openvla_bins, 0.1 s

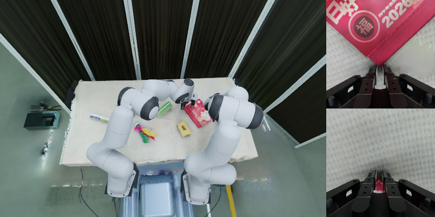R 427 68 1368, -2 49 87, -20 85 -49, 12. L 158 -10 1407, -3 49 87, -21 85 -49, 12. Camera 1230, 2 -50 -87

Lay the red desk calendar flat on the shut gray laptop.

126 126 126 128 128 128 37 131 128 126 128 128 128 36
